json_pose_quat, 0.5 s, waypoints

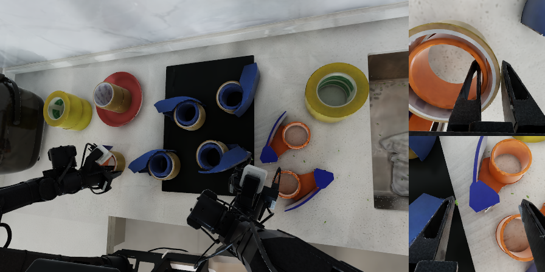R 267 -140 123, 72 -27 -64, -35 -94 -1, 65. L 268 342 56, 17 -15 -97, -58 -82 2, 18. Camera 277 -211 719, 12 34 -93, -3 -94 -34
{"right": {"position": [0.267, -0.140, 0.123], "rotation": [0.072, 0.890, -0.165, 0.418], "gripper": 0.065}, "left": {"position": [0.268, 0.342, 0.056], "rotation": [0.044, 0.947, -0.300, 0.103], "gripper": 0.018}}

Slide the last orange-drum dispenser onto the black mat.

{"right": {"gripper": 0.066}, "left": {"position": [0.259, 0.329, 0.084], "rotation": [0.002, 0.993, 0.012, 0.116], "gripper": 0.000}}
